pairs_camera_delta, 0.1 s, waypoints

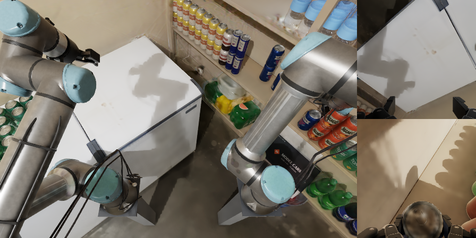R 765 -53 1036, 53 63 56, -42 77 -47, 60. L -337 -198 728, 0 3 100, -100 2 0, 87. Camera 977, -2 -52 -85

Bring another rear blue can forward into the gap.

R: position x=+0 y=-2 z=-2 rotation rx=+0.1 ry=+0.0 rz=-0.3 grip=-41
